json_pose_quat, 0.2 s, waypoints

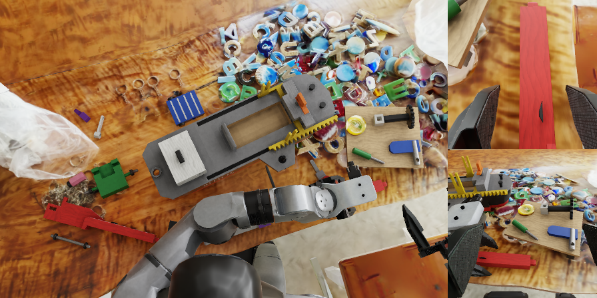R 194 -352 165, 89 37 -25, 37 -93 -3, 82. L 219 -261 19, 21 -63 -75, -95 -31 -1, 54. Camera 117 -2 846, 23 1 -97, 4 -100 0
{"right": {"position": [0.194, -0.352, 0.165], "rotation": [0.130, -0.779, -0.141, -0.598], "gripper": 0.082}, "left": {"position": [0.219, -0.261, 0.019], "rotation": [0.204, 0.755, -0.552, 0.288], "gripper": 0.054}}

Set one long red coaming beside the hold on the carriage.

{"left": {"position": [0.220, -0.260, 0.017], "rotation": [0.203, 0.757, -0.552, 0.286], "gripper": 0.050}}
